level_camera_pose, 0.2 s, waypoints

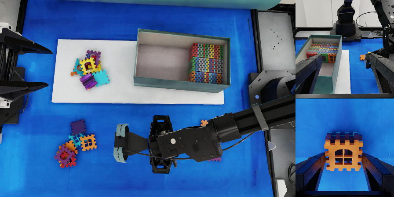R 69 622 -17, 1 100 0, 2 0 100, 46. L -178 358 129, 100 -2 -1, -2 -2 -100, 61. Camera 655, 6 98 20, 100 -6 0
R517655246501600500502500600046 L455589282600498499498498400061

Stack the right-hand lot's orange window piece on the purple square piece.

R517656246502600500503500600040 L456589282
